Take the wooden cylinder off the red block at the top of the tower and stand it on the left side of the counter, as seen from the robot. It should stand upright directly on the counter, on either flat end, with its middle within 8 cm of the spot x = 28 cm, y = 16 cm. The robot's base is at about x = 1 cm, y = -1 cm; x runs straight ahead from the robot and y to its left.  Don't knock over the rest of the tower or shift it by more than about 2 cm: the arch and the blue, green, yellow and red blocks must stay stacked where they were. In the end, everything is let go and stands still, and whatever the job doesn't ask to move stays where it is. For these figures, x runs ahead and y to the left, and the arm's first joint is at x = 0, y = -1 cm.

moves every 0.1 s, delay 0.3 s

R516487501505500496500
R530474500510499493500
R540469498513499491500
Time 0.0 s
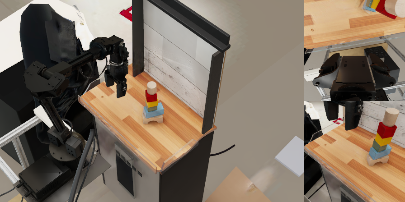C551 R477775480495598482444512582056

R542471496513500491500
R537481497511501492500
R528492496508501495500
R520497497506500497500
R516498498505500498500
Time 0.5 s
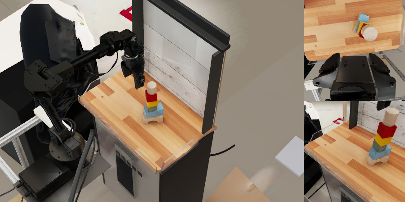C551 R495763480510600500444505583056

R513499499504500498500
R508499499503500498500
R505502499
R503504500
R502506500
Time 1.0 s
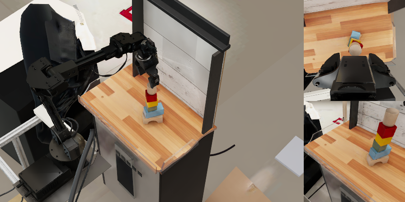C551 R503762480515599507445502583056

R502507500
R502507500
R501505499
R499503499
R498501499
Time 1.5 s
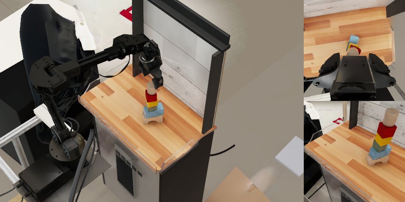C551 R506764480516598508445502583056

R497500500
R497501500
R498501499
hold
hold
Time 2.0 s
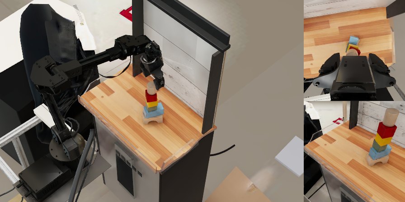C551 R506765480516598508445502583056

hold
R496510502
R493519505
R494521504
R497517503
R499511502
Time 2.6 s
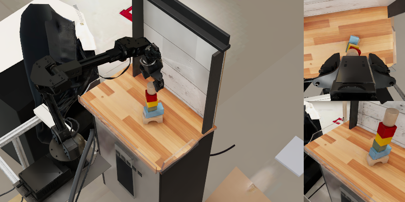C551 R506768480516598509444502583056

R499509502
R499505502500500500462
R498503502500500501462
R499502502500500501476
R499501502500500500492
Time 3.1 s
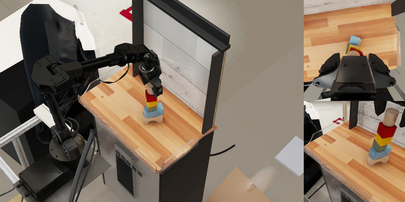C551 R505774480516598509444502583050

R499501501500500500492
R499501501500500500492
R501495501
R504487500
R503477500
R501468499
R501478499
R501490499
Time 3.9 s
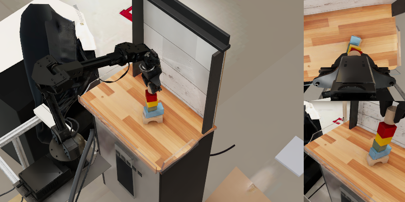C551 R505772481515598509444501583028

R500497498
R500497498
R500496499
R499496499
R500498499
hold
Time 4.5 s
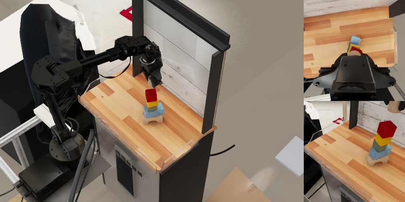C551 R505766481515599509444501583028

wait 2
R488500509500496500490
R477501519500492500490
R471504526500489500490
R468508527500488500490
R469511526499489500490
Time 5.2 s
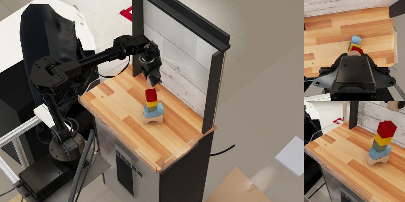C551 R504765483515598510442501582028

R481506517500493500490
R482510516500493500490
R478516519500491499490
R473520523500489500490
R474524521500489500490
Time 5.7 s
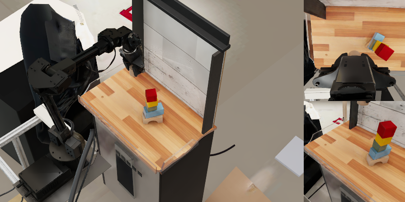C551 R491768493512599512431500572028

R477529519499489500490
R477532518498489500490
R484521511499493500490
R487523508499493500490
R487529510500492500490
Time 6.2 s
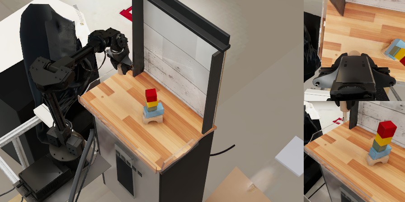C551 R481777503511598515420500560028

R484536512498490501490
R486540510498488500490
R488539507499489500490
R489537504498491501490
R493527502498493501490
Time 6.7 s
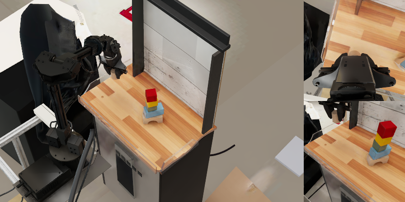C551 R474791509510598517412501547028

R495523501498496501490
R496520500
R496519500
R497516499499498500490
R497514500
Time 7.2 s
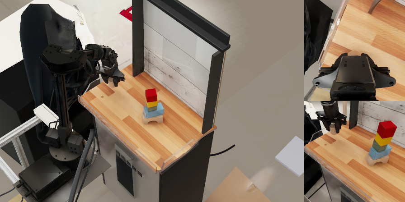C551 R472802511508598517408501539028

R497512500
R498511499
R498511499
R498511499
R499509499
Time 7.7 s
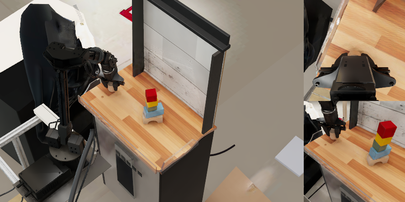C551 R471808512508598517407501538028

R499506498
R498504499
R498504499
R498503499
R498503499
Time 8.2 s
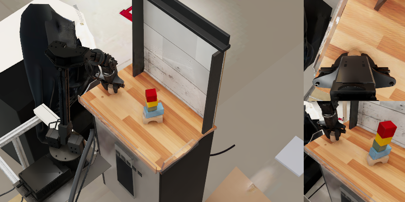C551 R471810512508598516407501537028

R499503499
hold
hold
R500501499500500500530
R500501499500500500530
R500501499500500500521
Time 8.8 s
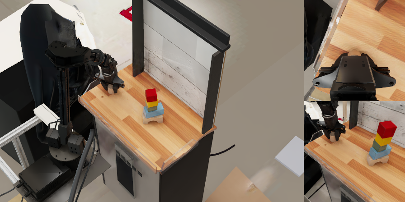C551 R471810512508598517407501537028

hold
hold
hold
hold
R500487501
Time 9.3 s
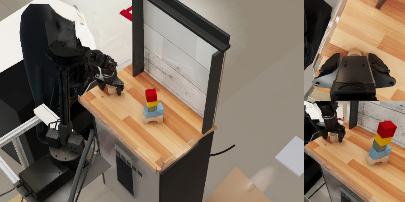C551 R471811511507598516407501537055

R499476500
R500458501
R501445503
R502461504
R503484502
R502497500
R502499499
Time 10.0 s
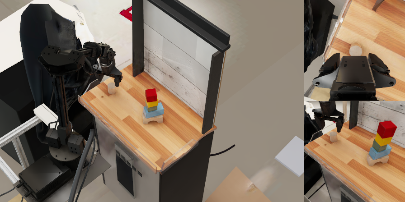C551 R470797511506599516407500537055

R502499499
R502499499
R501499499
hold
hold
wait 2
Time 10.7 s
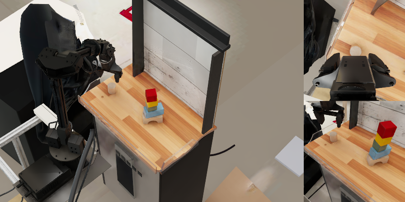C551 R470794511507598517407500537055

hold
hold
hold
hold
hold
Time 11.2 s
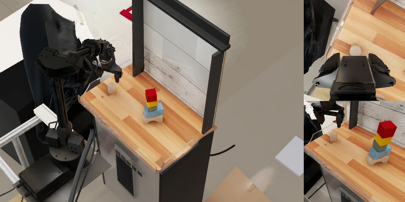C551 R470794511507598517407500537055

hold
hold
hold
hold
hold
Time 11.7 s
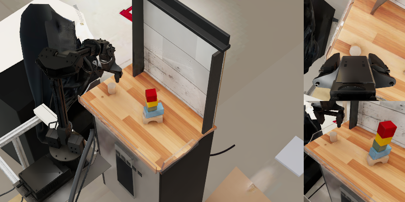C551 R470794511507598517407500537055

done
